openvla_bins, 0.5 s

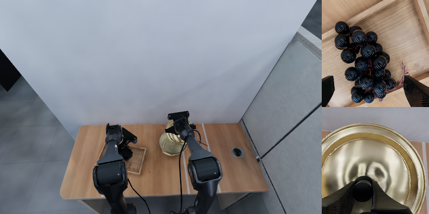R 111 135 980, 8 24 97, 99 -14 -5, 22. L -215 255 923, -3 66 75, 80 46 -38, 91. Camera 952, 3 -66 -75

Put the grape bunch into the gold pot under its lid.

176 137 116 113 139 159 0 128 136 137 129 129 130 255
